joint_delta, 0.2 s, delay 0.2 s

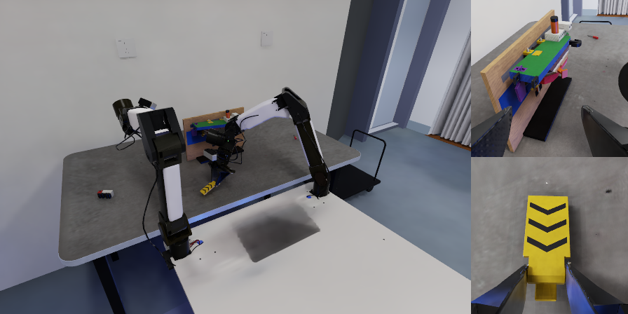R joints 51 111 80 -41 -20 -42, 233 61 45, -11 42 -90, 99 10 -7, 27. L joints 5 84 72 -29 66 45, 368 178 275, 38 -88 -29, -92 -38 -7, 51. Camera -577 430 666, 75 -43 -49, -50 -87 0

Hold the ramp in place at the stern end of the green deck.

R451411398510482508473 L534557533409526712498
